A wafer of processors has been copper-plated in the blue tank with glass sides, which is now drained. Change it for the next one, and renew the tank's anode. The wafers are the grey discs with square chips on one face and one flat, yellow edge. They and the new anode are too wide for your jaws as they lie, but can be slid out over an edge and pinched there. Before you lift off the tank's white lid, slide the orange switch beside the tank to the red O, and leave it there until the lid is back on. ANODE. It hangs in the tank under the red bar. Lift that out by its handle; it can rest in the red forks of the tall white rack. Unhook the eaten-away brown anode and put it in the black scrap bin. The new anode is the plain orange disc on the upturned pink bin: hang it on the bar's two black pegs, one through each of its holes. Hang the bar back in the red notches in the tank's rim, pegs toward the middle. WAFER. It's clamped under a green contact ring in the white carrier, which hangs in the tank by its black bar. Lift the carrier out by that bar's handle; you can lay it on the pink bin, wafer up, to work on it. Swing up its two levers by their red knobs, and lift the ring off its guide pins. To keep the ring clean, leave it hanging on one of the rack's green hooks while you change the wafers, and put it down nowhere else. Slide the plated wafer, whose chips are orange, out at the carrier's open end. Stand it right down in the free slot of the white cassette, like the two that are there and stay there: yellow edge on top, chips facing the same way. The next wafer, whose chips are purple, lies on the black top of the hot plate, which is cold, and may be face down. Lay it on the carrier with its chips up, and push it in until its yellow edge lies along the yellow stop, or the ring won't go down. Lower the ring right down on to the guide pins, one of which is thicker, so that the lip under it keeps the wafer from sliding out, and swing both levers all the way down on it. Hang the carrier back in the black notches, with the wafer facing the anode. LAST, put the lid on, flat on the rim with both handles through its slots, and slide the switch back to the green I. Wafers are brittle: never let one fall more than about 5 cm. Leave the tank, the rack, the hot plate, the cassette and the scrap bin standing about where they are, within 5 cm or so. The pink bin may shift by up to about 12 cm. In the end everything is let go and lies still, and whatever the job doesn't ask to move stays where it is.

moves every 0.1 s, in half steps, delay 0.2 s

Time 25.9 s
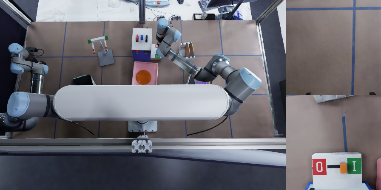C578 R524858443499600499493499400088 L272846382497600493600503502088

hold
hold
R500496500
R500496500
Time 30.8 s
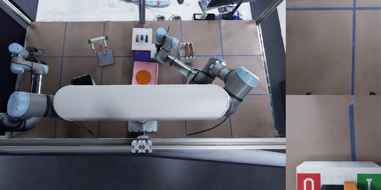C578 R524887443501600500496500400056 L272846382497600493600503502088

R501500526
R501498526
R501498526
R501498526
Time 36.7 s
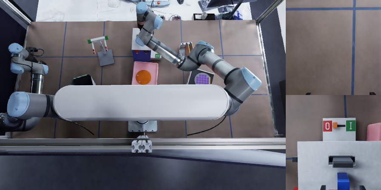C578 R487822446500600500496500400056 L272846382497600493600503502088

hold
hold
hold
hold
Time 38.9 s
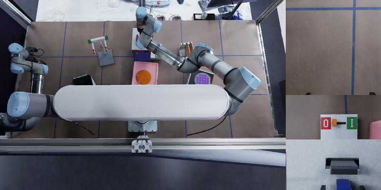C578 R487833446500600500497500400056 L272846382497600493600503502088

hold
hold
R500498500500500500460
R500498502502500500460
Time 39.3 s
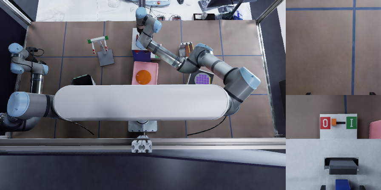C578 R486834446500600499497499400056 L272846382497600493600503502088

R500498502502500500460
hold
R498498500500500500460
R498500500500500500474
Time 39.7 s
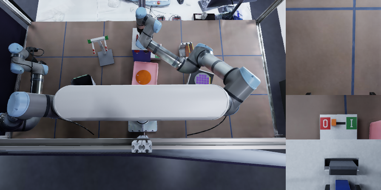C578 R487834446501600500497500400035 L272846382497600493600503502088

R500500500500500500478
R500500500500500500478
R500488500500500500478
R500476500
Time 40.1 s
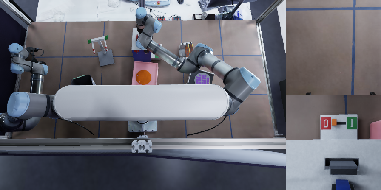C578 R486833446501600500497500400023 L272846382497600493600503502088

R500464500
R498454500
R500446504
R500448504
R500446504
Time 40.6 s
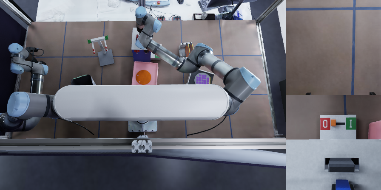C578 R486831445501600500497500400023 L272846382497600493600503502088

R502446504
R502444504
R502444504
R502444504
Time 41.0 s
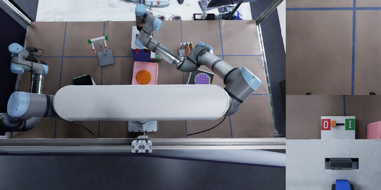C578 R486825446501600500497500400023 L272846382497600493600503502088

R500446504
R500458504
R500470504
R502480504
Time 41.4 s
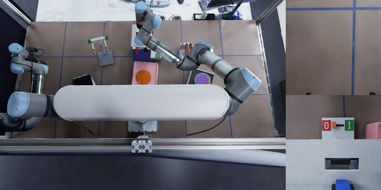C578 R486820446501600500497500400023 L272846382497600493600503502088

R502488504
R502492502
R500496502
hold
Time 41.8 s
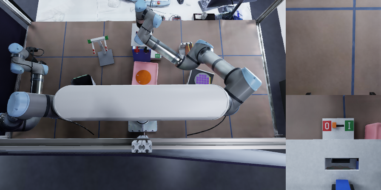C578 R486817446501600500497500400023 L272846382497600493600503502088

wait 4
R508502500502496502490
R532504499506488504490
R564502498512474510490
R602498492519462513490
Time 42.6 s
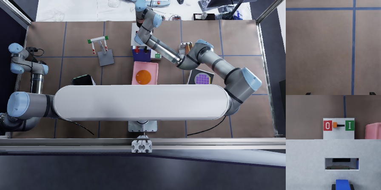C578 R486816446500600500497500400023 L272846382497600493600503502088

R633488481525450517490
R653478466529442517490
R656468452531440517490
R644464446531446513490
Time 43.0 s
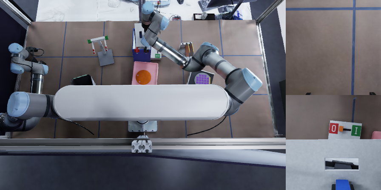C578 R496816445495600507511507401023 L272846382497600493600503502088

R614468450524456511490
R579476463518472507490
R549484476510482504490
R528492487506492502490
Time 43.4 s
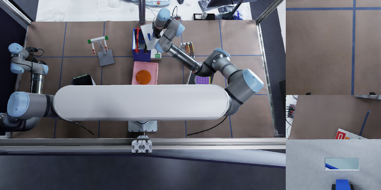C578 R513812440486598516532520407023 L272846382497600493600503502088

R514496493
R508500498
R506500500
hold
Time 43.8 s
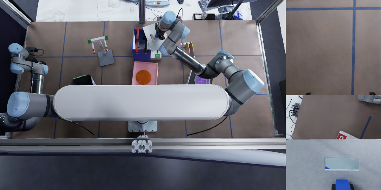C578 R517811438484597519537524410023 L272846382497600493600503502088

hold
hold
hold
R508510494500496500490
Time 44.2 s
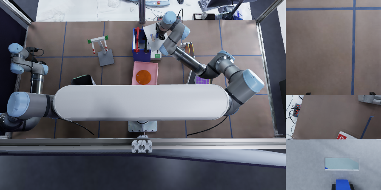C578 R518811438484597519537524410023 L272846382497600493600503502088

R529536475504484498490
R562568448508466496490
R597598410512446496490
R627618371516430493490
R648618340520418493490
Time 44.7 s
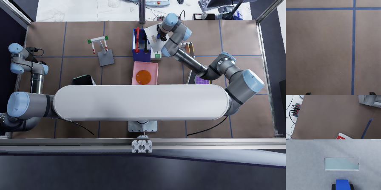C578 R521814436483597520542525413023 L272846382497600493600503502088

R657602320522414493490
R620570355518432493490
R611548358516436495490
R591528372514444495490
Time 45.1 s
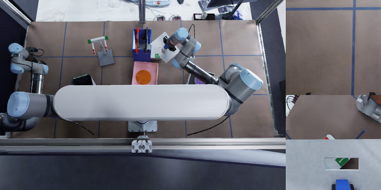C578 R538828419480596521567529432023 L272846382497600493600503502088

R572516395512456496490
R549508424508468498490
R528504453506480498490
R513502473502490500490
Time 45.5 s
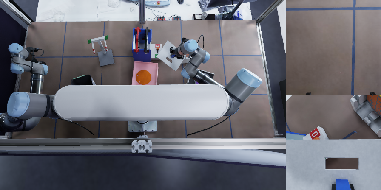C578 R550832404477595522582531452023 L272846382497600493600503502088

R505502486
R500502492
R498502494
R496502496
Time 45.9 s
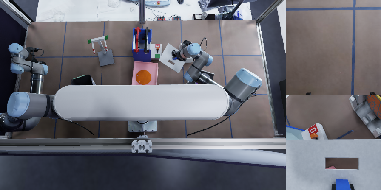C578 R553832400476594522584532457023 L272846382497600493600503502088

R496502498
R498500498
hold
hold
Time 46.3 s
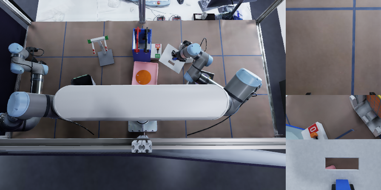C578 R553833399475594522585532457023 L272846382497600493600503502088

R504532502498498494490
R514612501489494484490
R532716491477486469490
R532702491479488471490
R549764472471482463490
R541702474479486471490
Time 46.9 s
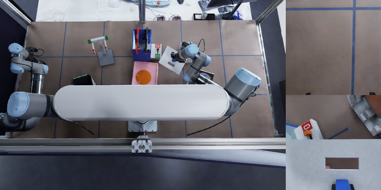C578 R554844399480596517587526458023 L272846382497600493600503502088

R554726460475484467490
R554698460479486471490
R545650466483488479490
R531598477489492484490
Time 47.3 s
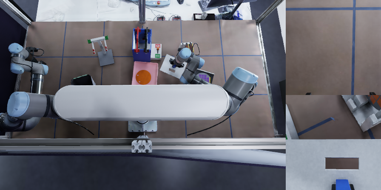C578 R559871396492600506592509462023 L272846382497600493600503502088

R520554487494496492490
R510528494
R506514498
R504508500
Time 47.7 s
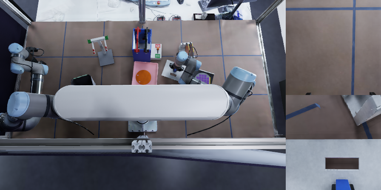C578 R563885392500600501594501465023 L272846382497600493600503502088

R502504500
hold
hold
hold
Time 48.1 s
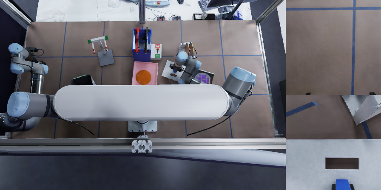C578 R564886392500600500594500466023 L272846382497600493600503502088

R500504500
R500508500
R500512500
R500516500
R500516500
R500516500
R500514500
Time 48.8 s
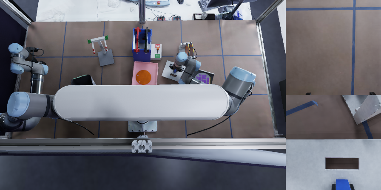C578 R564888392500600500594500466023 L272846382497600493600503502088

R500512502
R500510502
R500510502
R500510500
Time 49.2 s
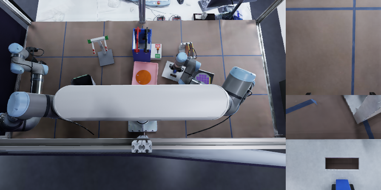C578 R564890392500600500594500466023 L272846382497600493600503502088

R500508500
R500508500
R500508500
R500508500
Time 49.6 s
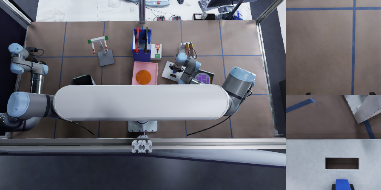C578 R564891392500600500594500466023 L272846382497600493600503502088

R500508500
R498508500
R498508500
R498508500
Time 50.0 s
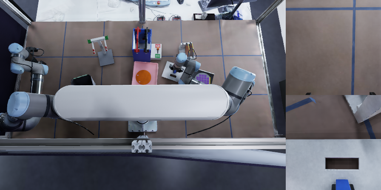C578 R564892392500600500594500466023 L272846382497600493600503502088

R498508500
R500506500
R500504500
hold
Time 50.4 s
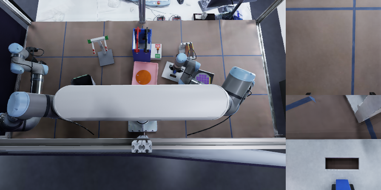C578 R564893392500600500594500466023 L272846382497600493600503502088

hold
hold
R500500500500500500526
R500500500500500500526
R500500500500500500526
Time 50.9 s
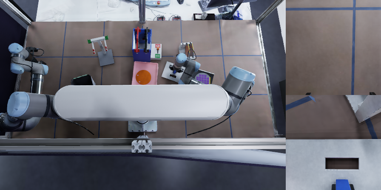C578 R564893392500600500594500466023 L272846382497600493600503502088

R500500500500500500526
R500500500500500500520
hold
hold
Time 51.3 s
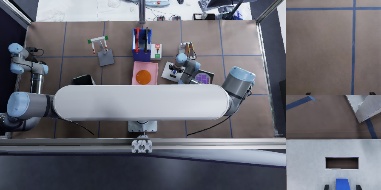C578 R564893392500600500594500466047 L272846382497600493600503502088

hold
R500478502
R500440500
R500420500
R500426502
R502446500
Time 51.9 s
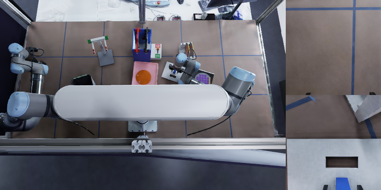C578 R564891392500600500594500466049 L272846382497600493600503502088

R502468500
R502482502
R500490502
R500494502
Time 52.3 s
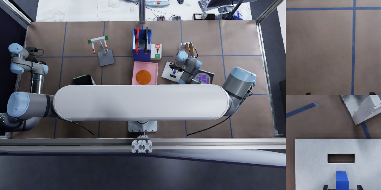C578 R564884392500600500594500466049 L272846382497600493600503502088

R500496502
hold
hold
hold
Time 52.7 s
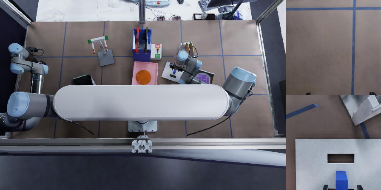C578 R564883392500600500594500466049 L272846382497600493600503502088

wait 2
R490496510
R463480539502496502500
R427452585504490506500
R385416635508486508500
R345368682512480510500
R368384653510482508500
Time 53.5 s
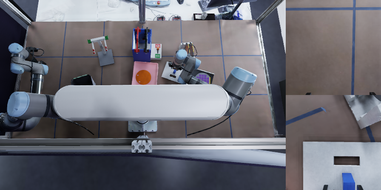C578 R560881396499600501594501467049 L272846382497600493600503502088

R349344676512480510500
R389378628510484506500
R370334651512482508500
R354290664514478507500
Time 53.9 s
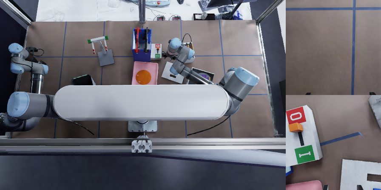C578 R543866416495600505597506475049 L272846382497600493600503502088

R381322633512482506500
R373290637514480507500
R410342596510486506500
R410324594512484506500
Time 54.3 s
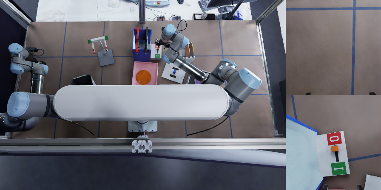C578 R527845434491599510598510483049 L272846382497600493600503502088

R415326583512486504500
R429348569510488504500
R450388550506492502500
R469430531504494500500
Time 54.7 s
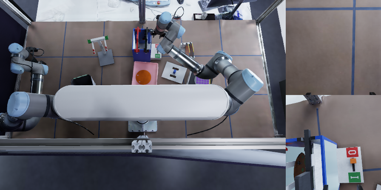C578 R516825445488598514599513490049 L272846382497600493600503502088

R485462517
R492482508
R496492504
R500496502
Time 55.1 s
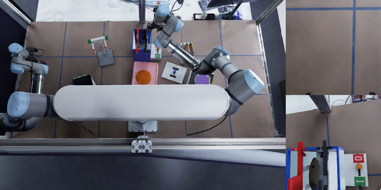C578 R511814450487598516599514494049 L272846382497600493600503502088

hold
hold
R486508503498500498500
R446526504492500494500
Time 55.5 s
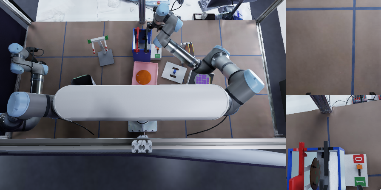C578 R510813450487598516599514494049 L272846382497600493600503502088

R390548502486498489500
R336568490477494483500
R303576476473492479500
R300572462473492479500
R334556458477492481500
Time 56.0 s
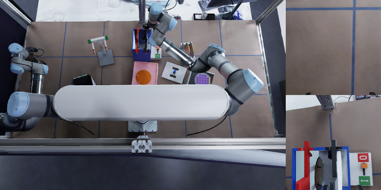C578 R500817452491599511599509494049 L272846382497600493600503502088

R383538465483494487500
R429524473490496492500
R461514481494498496500
R480510489
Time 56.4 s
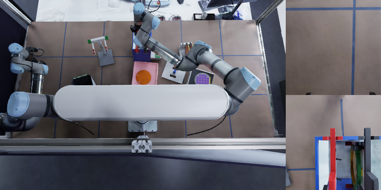C578 R480824448499600502600501496049 L272846382497600493600503502088

R488506492
R492506494
R494504494
R496502496
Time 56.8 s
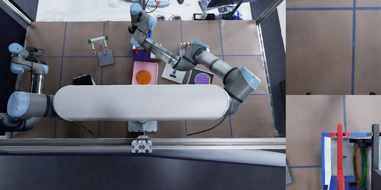C578 R477825447500600500600500497049 L272846382497600493600503502088

R498502498
hold
hold
hold
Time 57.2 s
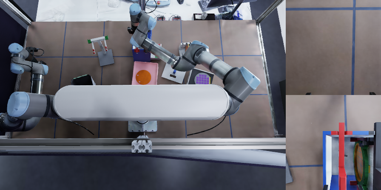C578 R476826446500600500600500497049 L272846382497600493600503502088

hold
R504524502
R504570502
R504594502
R504586500
R504564500
R504538500
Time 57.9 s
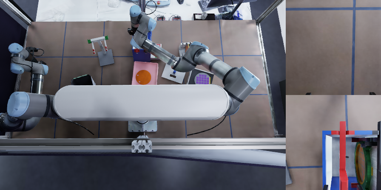C578 R476831446500600500600500497049 L272846382497600493600503502088

R504520500
R504512500
R504508500
R502506500
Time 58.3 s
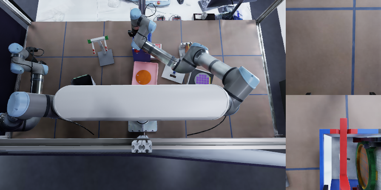C578 R476836446500600500600500497049 L272846382497600493600503502088

hold
hold
hold
hold
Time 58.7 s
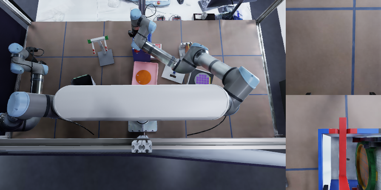C578 R476837446500600500600500497049 L272846382497600493600503502088

R500498500502500500460
R500498500502500500460
R500498500500500500460
hold
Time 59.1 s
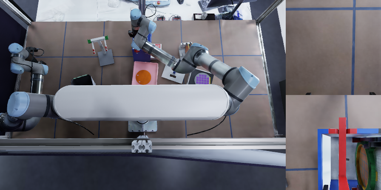C578 R477838446500600500600500497049 L272846382497600493600503502088

R500498500500500500465
R500498500500500500481
R500498500500500500487
R500498500500500500487
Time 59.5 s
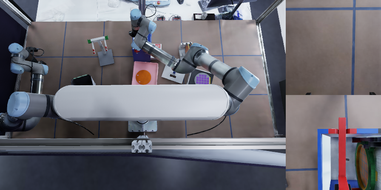C578 R477838446500600500600500497014 L272846382497600493600503502088

R500486500500500500487
R500474500
R500464500
R498452502
R498448504
R498458504
